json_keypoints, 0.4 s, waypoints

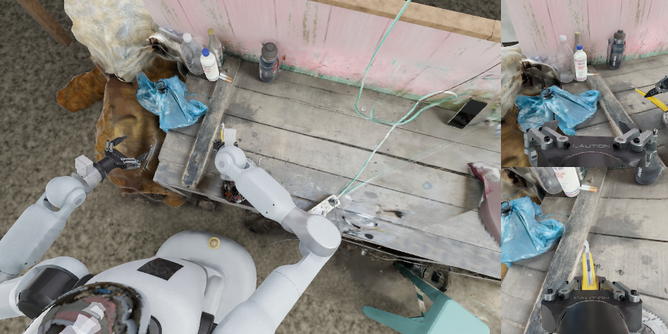R 566 46 103, 44 29 -85, 27 -95 -19, 24. L 425 316 226, 80 -24 -55, -29 -96 -1, 101. Camera 240 -172 1246, 21 7 -97, 30 -95 0
{"right": {"points": [513.0, 10.3, 205.1, 559.9, 66.3, 107.4, 571.5, 25.0, 99.1]}, "left": {"points": [329.5, 345.0, 292.1, 408.0, 258.5, 225.5, 443.0, 374.3, 226.3]}}

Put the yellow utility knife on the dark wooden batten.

{"right": {"points": [525.0, 65.9, 178.3, 575.1, 110.6, 78.3, 580.3, 91.7, 74.5]}}
